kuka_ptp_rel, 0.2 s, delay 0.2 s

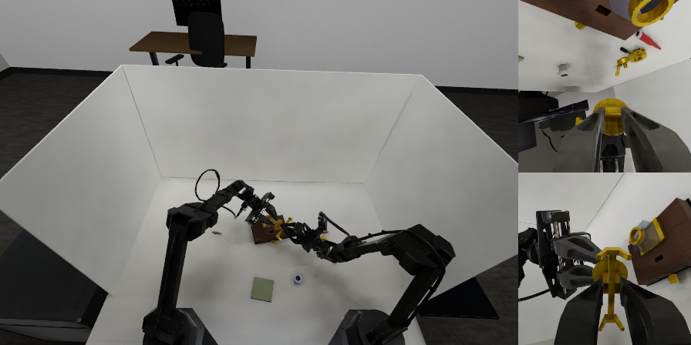R joints 22 11 57 150 50 -93, 349 -57 162, 64 69 -35, -6 -40 -91, 18. L joints -21 36 -6 -53 77 -45, 377 -23 156, -36 -71 -61, 77 -60 23, 18. Camera -114 69 943, 70 -3 -72, -1 -100 3

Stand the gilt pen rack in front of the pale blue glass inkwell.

R: PTP_REL {A1 -0.02, A2 -0.16, A3 0.17, A4 0.32, A5 0.08, A6 -0.09}
R: GRIP(5.0)
L: PTP_REL {A1 0.01, A2 0.00, A3 0.00, A4 0.01, A5 0.10, A6 0.00}
L: GRIP(32.8)
